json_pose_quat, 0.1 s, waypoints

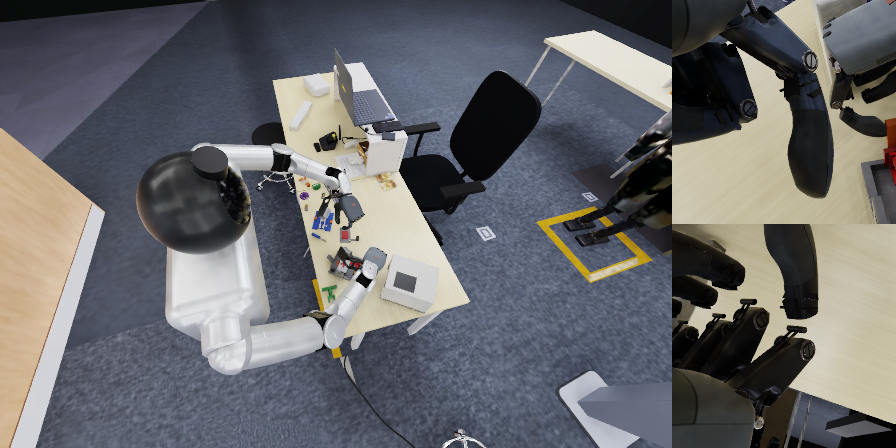R 459 -44 50, -4 12 -99, 68 73 6, 13, tips 22 91 50, 6 134 127, -22 87 78, -43 102 82, -63 120 75. L 401 96 174, -32 -13 -94, -36 93 0, 24, tips 20 -60 63, 14 -133 135, -18 -101 59, -38 -117 63, -56 -130 67. Camera 177 -462 1081, 19 52 -83, 94 -34 0
{"right": {"position": [0.459, -0.044, 0.050], "rotation": [0.042, -0.364, -0.929, -0.047], "gripper": 0.013, "thumb": [0.022, 0.091, 0.050], "index": [0.006, 0.134, 0.127], "middle": [-0.022, 0.087, 0.078], "ring": [-0.043, 0.102, 0.082], "little": [-0.063, 0.120, 0.075]}, "left": {"position": [0.401, 0.096, 0.174], "rotation": [0.169, 0.179, -0.969, 0.033], "gripper": 0.024, "thumb": [0.020, -0.060, 0.063], "index": [0.014, -0.133, 0.135], "middle": [-0.018, -0.101, 0.059], "ring": [-0.038, -0.117, 0.063], "little": [-0.056, -0.130, 0.067]}}

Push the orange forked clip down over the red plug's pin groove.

{"right": {"position": [0.459, -0.044, 0.046], "rotation": [0.043, -0.365, -0.929, -0.042], "gripper": 0.000}, "left": {"rotation": [0.172, 0.183, -0.967, 0.037], "gripper": 0.030, "index": [0.014, -0.131, 0.134]}}
